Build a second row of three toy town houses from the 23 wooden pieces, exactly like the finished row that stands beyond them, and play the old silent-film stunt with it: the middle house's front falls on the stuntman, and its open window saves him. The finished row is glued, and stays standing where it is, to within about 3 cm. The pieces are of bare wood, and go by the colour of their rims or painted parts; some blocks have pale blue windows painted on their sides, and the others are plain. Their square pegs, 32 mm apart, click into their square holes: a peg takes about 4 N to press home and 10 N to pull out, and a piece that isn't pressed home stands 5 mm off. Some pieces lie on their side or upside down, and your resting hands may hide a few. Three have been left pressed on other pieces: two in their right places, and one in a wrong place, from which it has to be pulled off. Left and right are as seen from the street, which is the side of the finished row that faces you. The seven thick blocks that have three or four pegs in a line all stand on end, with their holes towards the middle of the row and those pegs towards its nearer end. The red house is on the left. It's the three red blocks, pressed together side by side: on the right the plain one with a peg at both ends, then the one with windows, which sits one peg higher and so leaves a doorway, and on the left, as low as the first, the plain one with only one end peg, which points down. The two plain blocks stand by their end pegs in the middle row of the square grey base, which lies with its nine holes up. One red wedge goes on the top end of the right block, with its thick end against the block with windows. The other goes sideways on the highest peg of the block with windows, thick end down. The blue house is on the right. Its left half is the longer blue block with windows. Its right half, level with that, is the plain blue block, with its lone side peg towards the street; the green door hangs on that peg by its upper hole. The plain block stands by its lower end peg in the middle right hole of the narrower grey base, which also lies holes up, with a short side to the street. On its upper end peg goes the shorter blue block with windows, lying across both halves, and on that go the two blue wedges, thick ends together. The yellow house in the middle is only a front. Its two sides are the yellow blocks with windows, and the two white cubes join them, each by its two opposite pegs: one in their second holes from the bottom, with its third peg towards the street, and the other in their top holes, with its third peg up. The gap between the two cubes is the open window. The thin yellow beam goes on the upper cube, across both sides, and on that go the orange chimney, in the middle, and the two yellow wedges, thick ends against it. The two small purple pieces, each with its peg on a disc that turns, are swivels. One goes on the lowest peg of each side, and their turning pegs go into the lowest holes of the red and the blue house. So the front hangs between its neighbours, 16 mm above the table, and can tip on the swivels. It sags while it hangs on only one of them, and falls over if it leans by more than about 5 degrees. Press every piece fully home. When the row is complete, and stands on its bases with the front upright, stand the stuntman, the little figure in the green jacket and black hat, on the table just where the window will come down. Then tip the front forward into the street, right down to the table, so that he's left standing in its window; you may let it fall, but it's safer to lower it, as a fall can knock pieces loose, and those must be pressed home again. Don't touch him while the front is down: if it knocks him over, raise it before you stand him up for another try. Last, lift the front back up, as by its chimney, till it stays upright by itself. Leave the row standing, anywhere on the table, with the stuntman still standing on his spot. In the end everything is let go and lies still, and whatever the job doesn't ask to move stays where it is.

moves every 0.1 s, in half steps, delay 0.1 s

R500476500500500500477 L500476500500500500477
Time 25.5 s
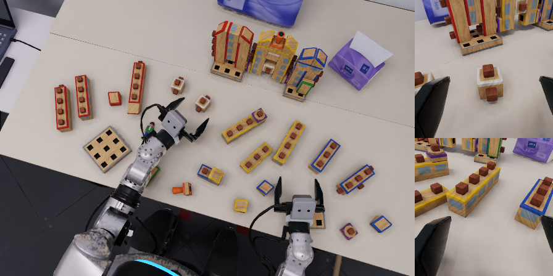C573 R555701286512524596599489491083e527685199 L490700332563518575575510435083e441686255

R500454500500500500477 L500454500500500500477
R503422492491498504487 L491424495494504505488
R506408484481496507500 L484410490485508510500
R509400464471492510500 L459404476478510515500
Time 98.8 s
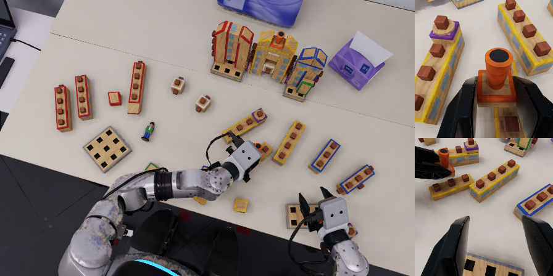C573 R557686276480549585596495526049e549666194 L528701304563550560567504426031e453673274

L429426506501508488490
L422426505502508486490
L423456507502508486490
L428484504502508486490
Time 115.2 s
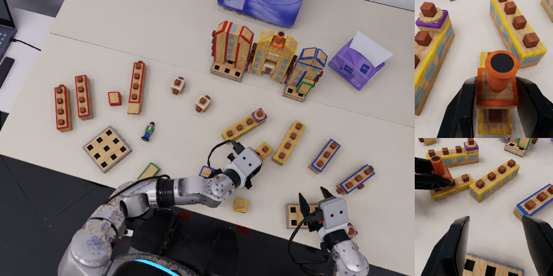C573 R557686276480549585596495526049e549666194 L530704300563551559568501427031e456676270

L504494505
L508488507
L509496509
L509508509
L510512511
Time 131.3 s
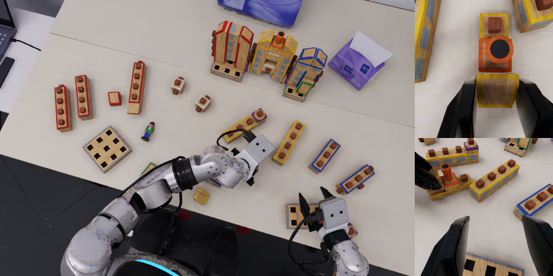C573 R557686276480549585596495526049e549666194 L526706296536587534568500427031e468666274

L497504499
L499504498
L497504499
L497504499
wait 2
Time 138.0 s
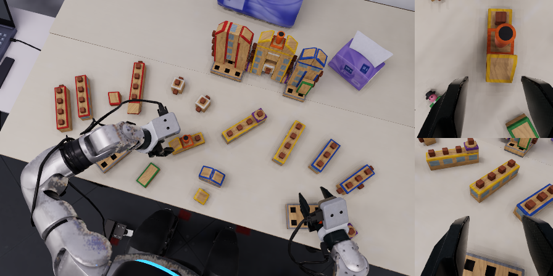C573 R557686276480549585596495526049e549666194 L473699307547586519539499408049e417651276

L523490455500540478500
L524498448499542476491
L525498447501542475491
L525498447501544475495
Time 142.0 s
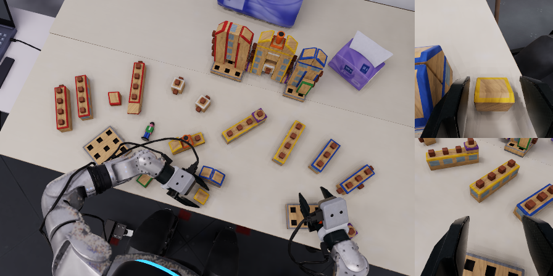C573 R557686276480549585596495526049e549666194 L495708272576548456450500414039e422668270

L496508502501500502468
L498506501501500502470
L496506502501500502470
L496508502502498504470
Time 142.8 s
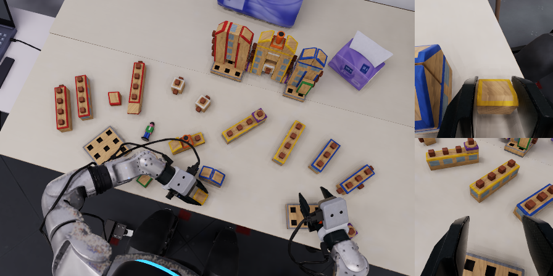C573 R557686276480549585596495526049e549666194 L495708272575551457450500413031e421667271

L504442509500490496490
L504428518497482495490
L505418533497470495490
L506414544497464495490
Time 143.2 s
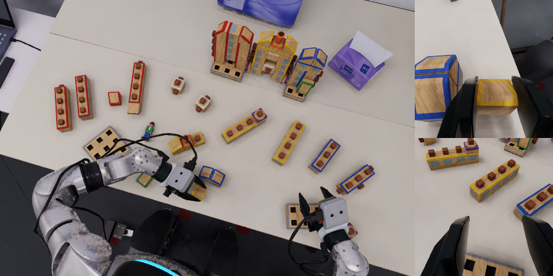C573 R557686276480549585596495526049e549666194 L495700275578552464457501410031e418662272

L506412553498460496490
L505414555498460496490
L502422564498460496490
L500430569496460497490
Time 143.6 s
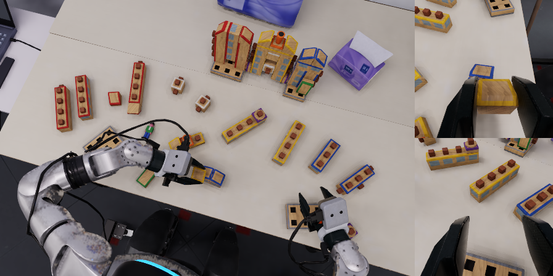C573 R557686276480549585596495526049e549666194 L495687285584551484480502402031e415655272

L500456578496460497490
L498480583498460496490
L495494563499472498490
L495510558499472498490
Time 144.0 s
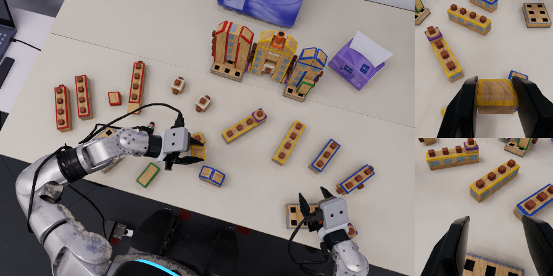C573 R557686276480549585596495526049e549666194 L495681297586551503503501400031e415653274

L498526563501468497490
L498526555501472497490
L494530547502474499490
L493530546502476499490
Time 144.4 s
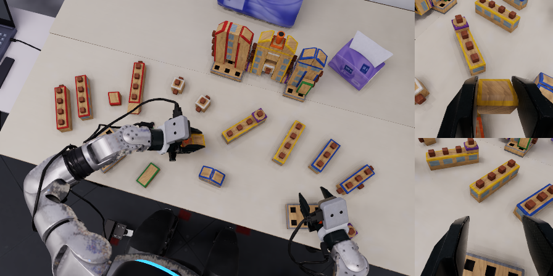C573 R557686276480549585596495526049e549666194 L495686306584551516519500402031e417656274

L496530542502478499490
L495522536504482498490
L496520524504486498490
L495516518504488498490
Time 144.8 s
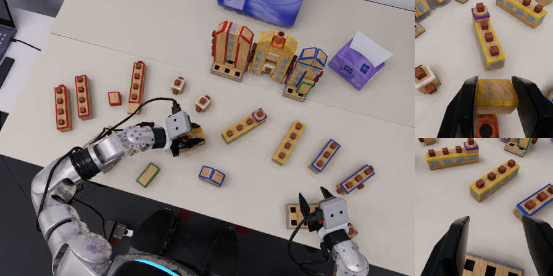C573 R557686276480549585596495526049e549666194 L494692312582552526531500405031e419660274

L498514514502490499490
L497512512502492499490
L499512512502494499490
L498510510504494498490
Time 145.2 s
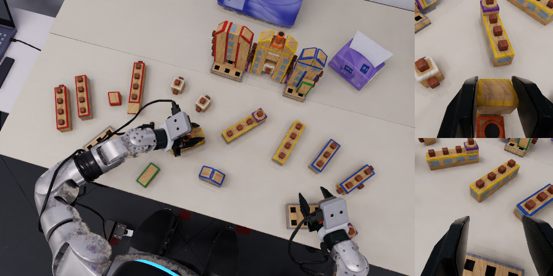C573 R557686276480549585596495526049e549666194 L494695313580552531536500407031e420662273

L498510510504494498490
L498506510502494499490
L499500507
L500498504
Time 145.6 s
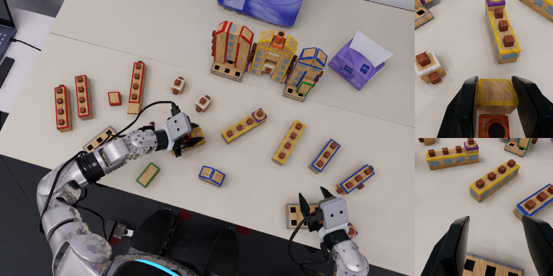C573 R557686276480549585596495526049e549666194 L493698314579552533539501408031e420663273

L500496504
L501496502
L499494503
L501494502
L501494502
hold
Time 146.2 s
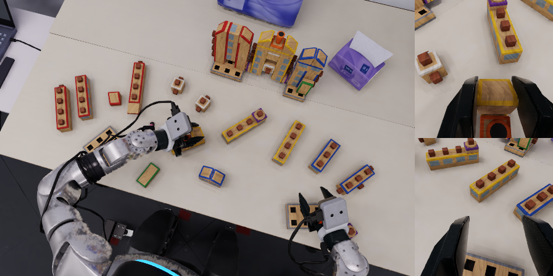C573 R557686276480549585596495526049e549666194 L493698315579552534539501408031e420663273

hold
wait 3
L502506499501502497490
L504512500
L507516501500502496490
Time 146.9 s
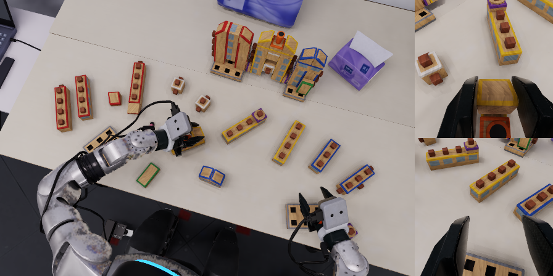C573 R557686276480549585596495526049e549666194 L494697315579551534539501408031e420664273

L505520497
L501516497
L498512496
L496512497
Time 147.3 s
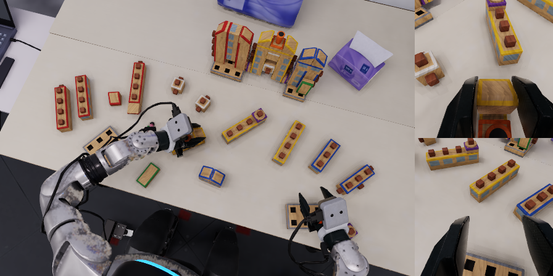C573 R557686276480549585596495526049e549666194 L494699315580549534539500408031e421665272

L496512497
L496512497
L498512496
L499512498
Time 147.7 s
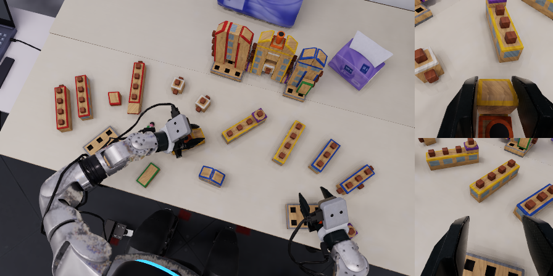C573 R557686276480549585596495526049e549666194 L494700315580549534539500408031e421665272

L499514498
L498514496
L498514496
L498512496
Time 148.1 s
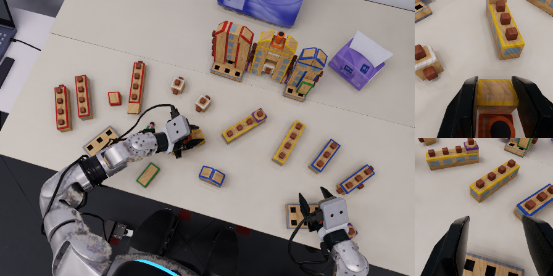C573 R557686276480549585596495526049e549666194 L493702315580549534539500408031e421666271

L498510496
L499508498
L501506497
L501506497
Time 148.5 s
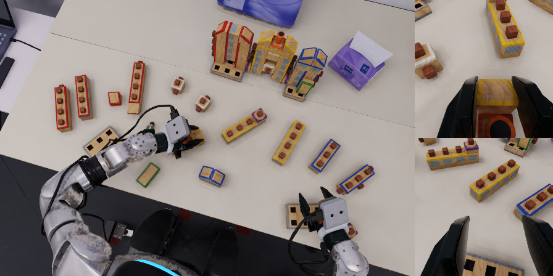C573 R557686276480549585596495526049e549666194 L493702314580549534539500408031e421666271

L501504497
L499504498
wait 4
L499506498498502501490
L496512497
L496516495497500504490
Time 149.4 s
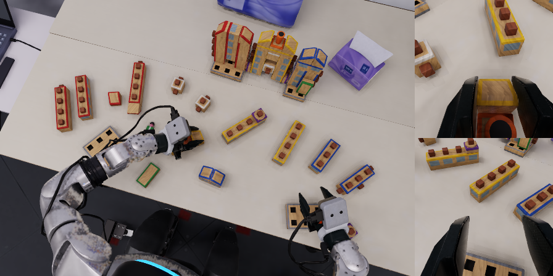C573 R557686276480549585596495526049e549666194 L493703314580550533538500407031e421666271

L493520495
L492524493494500505490
L492522493494500505490
L489526492495500507490
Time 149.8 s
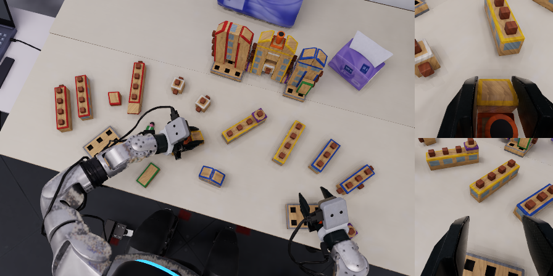C573 R557686276480549585596495526049e549666194 L493704314581549533538500407031e421667271

L488528490493500508490
L486534489494500510490
L486536489492500511490
L486536489492500511490
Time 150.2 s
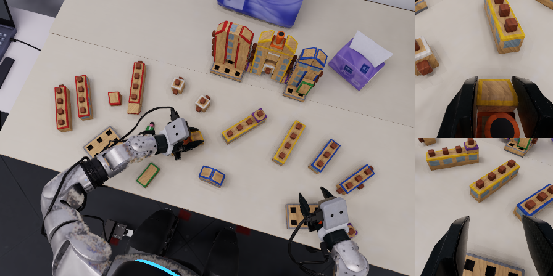C573 R557686276480549585596495526049e549666194 L493705314581549532537500407031e421667271

L484540486490498512490
L500500500500500500490
L500500500
L497506499
L496506500
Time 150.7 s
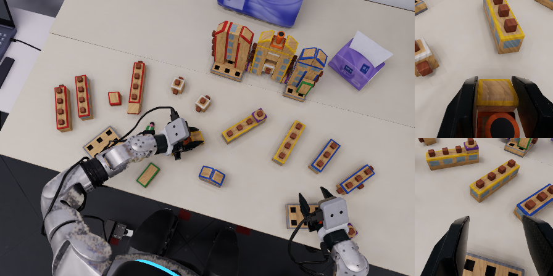C573 R557686276480549585596495526049e549666194 L493705314581549532537500407031e421667271

R503502496500508500500 L497508499499498503519
R507504492502516499500 L497508499497498504519
R514506484502528499500 L497506499499500503515
R521506479504534500500
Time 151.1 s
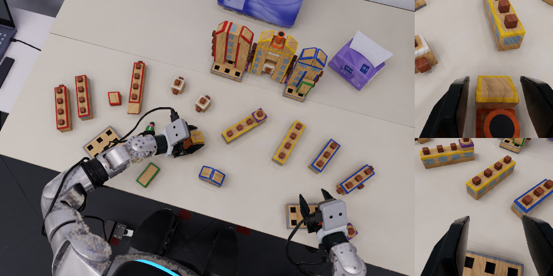C573 R558687275485550586598494520049e547667192 L493706314581550532537500407048e421667270

R527508473507538501506
R532510469507540501506
R533510468506542499500 L492488497
R532512466506544499500 L484478494
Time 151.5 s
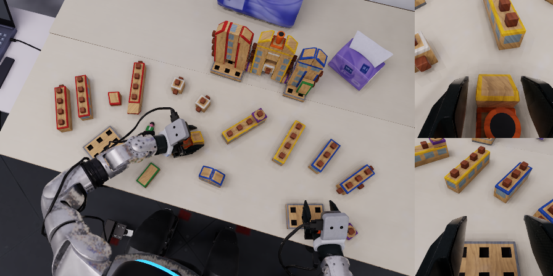C573 R563690269506547588600495496054e542671187 L492706314580550532537500407048e420667270

R532514464506544499500 L471460487
R533514464505542497500 L464448482
R535514463504542498500 L478460486
R534516461504542498500 L497476490497500495500
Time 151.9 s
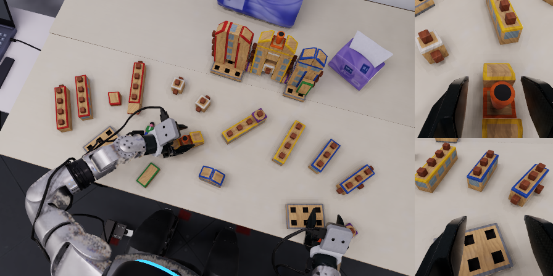C573 R569693263529544585595496469054e534676184 L486701312580551533537502407048e415662269

R533518459504542498500 L505490497
R532518460504542498500 L504494498
R533516462505542496500
R529516464503542496500 L502496499
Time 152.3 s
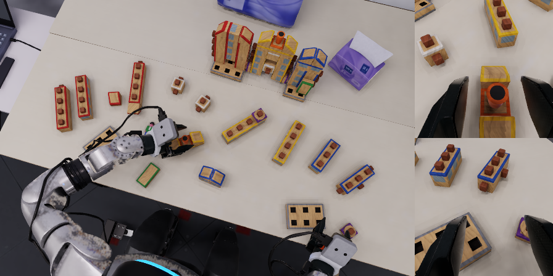C573 R575696256551542575583497445054e527680183 L486699312580550532537501407048e414661268

R519510475501528497500
R514512480500524500500
R514512482502522499500
R515514481502524499500
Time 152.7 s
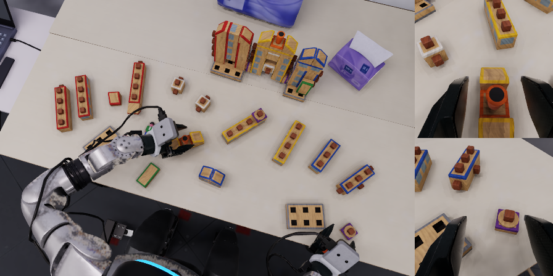C573 R579698251565541564571498430054e522682185 L486698312581550532537500407048e414661269

R509510487502516499500
R506510495500512500500
R506512499500510500500
R508514503500510500500
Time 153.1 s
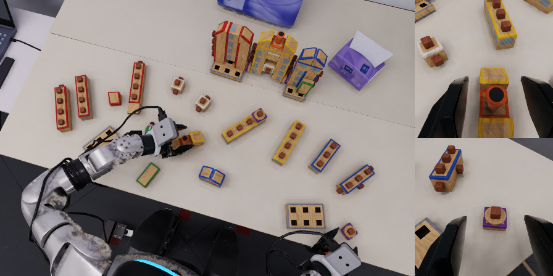C573 R582699249572539557563498422054e520684187 L486698312581550532537500407048e414661269

R506516504500508500500
R506516504500508500500
R501512502500506500500
R495508504
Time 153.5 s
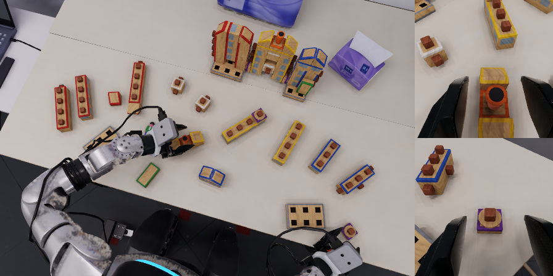C573 R584702249575539553558499418054e519685189 L486698312581550532537500407048e414661268

R493504504
R492504506
R492504506
R492504506
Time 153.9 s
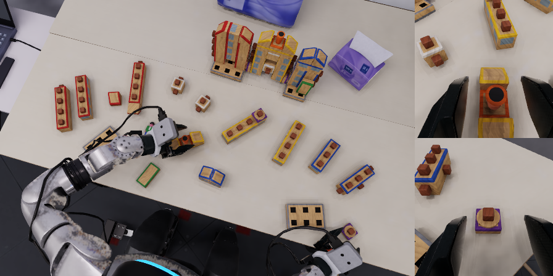C573 R585702249576539552557499418054e519685190 L486698312581550532537500407048e414661268

R495502503
hold
hold
hold
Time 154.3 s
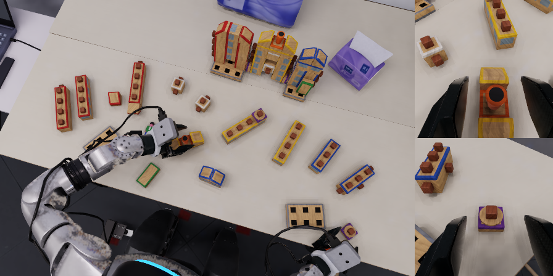C573 R584702249576539552557499418054e519685190 L486698312581550532537500407048e414661268

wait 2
R512514510
R525528519503502501500
R533540522
R534540519
R528534515
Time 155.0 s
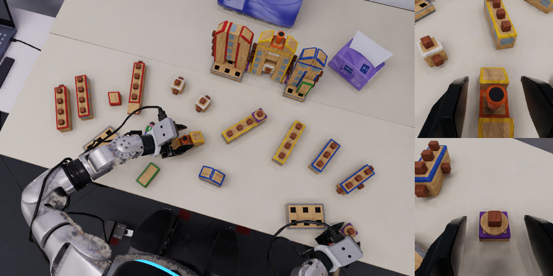C573 R588706253576538552556500417054e521686194 L486698312581550532537500407048e414661268

R521526512
R512516507500500500460
R506508504500500500460
R504500503500498500460
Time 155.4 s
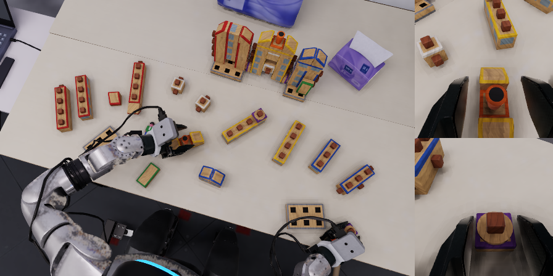C573 R591711254576539552556500417036e523686197 L486698312581550532537500407048e414661268

R502500504500498500469
R501500502500498500469
R501500502500500500469
R501492502
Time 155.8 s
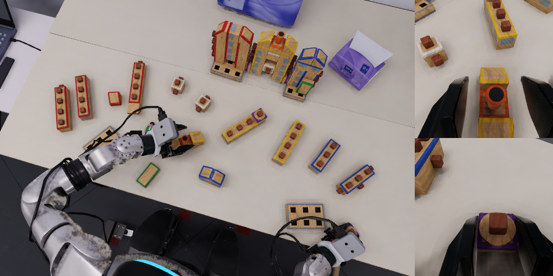C573 R591711254576539552556500417031e523686197 L486698312581550532537500407048e414661268

R501484502
R501470502
R502460499
R485448519503494501490
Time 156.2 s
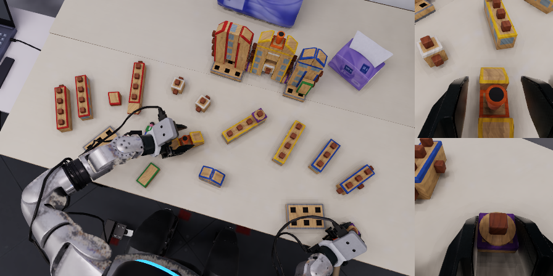C573 R591708255576539552557499418031e524686197 L486698312581550532537500407048e414661268

R467436536501488502490
R454442551501486502490
R449452559501484502490
R448466557501486502490
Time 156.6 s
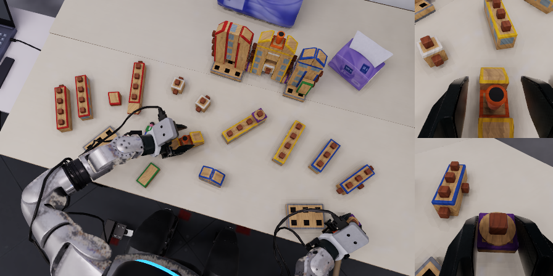C573 R586698261573538557562499421031e526686198 L486698312581550532537500407048e414661268

R447470559501486502490
R443472561501486502490
R445474560499484503490
R443482561499484503490
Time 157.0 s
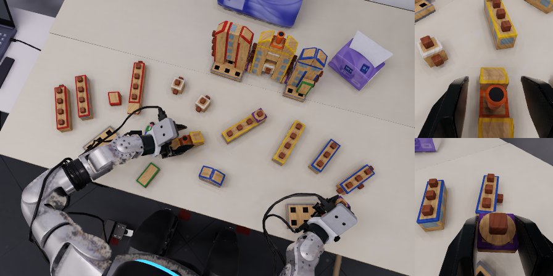C573 R578692272568538563568500426031e526686205 L486698312581550532537500407048e414661268

R441488562498484501490
R440492565498484501490
R440498565500486500490
R442506564498486501490
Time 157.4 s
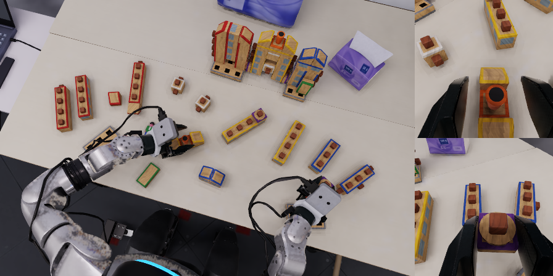C573 R568689283562538569574501433031e526686212 L486698312581550532537500407048e414661268

R444508563500486500490
R445508565500486500490
R448512561500486500490
R453512554499488498490
